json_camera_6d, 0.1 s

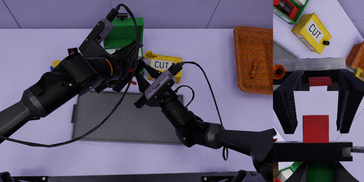R 12 -64 695, -60 -73 34, 65 -69 -33, 26. L -21 -66 646, 37 -11 92, 65 -68 -34, 39. Camera 855, 4 -39 -92
{"right": {"position": [0.012, -0.064, 0.695], "rotation": [-0.471, -0.021, -0.882, 0.648, -0.687, -0.330], "gripper": 0.026}, "left": {"position": [-0.021, -0.066, 0.646], "rotation": [-0.662, -0.728, 0.180, 0.651, -0.677, -0.344], "gripper": 0.039}}

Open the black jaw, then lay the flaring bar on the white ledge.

{"right": {"position": [0.012, -0.064, 0.695], "rotation": [-0.471, -0.021, -0.882, 0.648, -0.687, -0.330], "gripper": 0.001}, "left": {"position": [-0.021, -0.066, 0.646], "rotation": [-0.662, -0.728, 0.180, 0.651, -0.677, -0.345], "gripper": 0.035}}
